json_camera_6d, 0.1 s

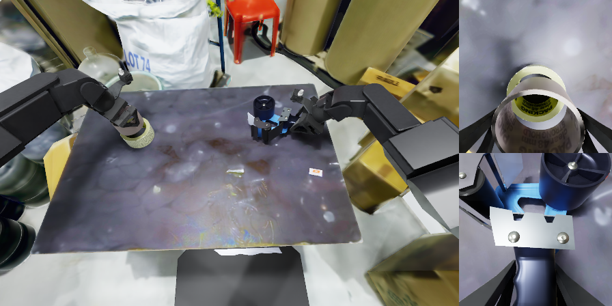R 217 -93 676, -49 24 84, 36 -82 44, 40. L -322 -112 638, 15 28 95, 84 47 -27, 83. Base. Camera 613, -2 -47 -88
{"right": {"position": [0.217, -0.093, 0.676], "rotation": [-0.796, -0.518, -0.313, 0.360, -0.821, 0.442], "gripper": 0.040}, "left": {"position": [-0.322, -0.112, 0.638], "rotation": [0.523, -0.837, 0.161, 0.838, 0.471, -0.274], "gripper": 0.083}, "base": [0.000, 0.000, 0.000]}

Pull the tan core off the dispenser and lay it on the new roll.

{"right": {"position": [0.219, -0.091, 0.680], "rotation": [-0.797, -0.516, -0.316, 0.359, -0.823, 0.440], "gripper": 0.000}, "left": {"position": [-0.328, -0.114, 0.640], "rotation": [0.512, -0.842, 0.168, 0.850, 0.469, -0.242], "gripper": 0.072}, "base": [0.000, 0.000, 0.000]}
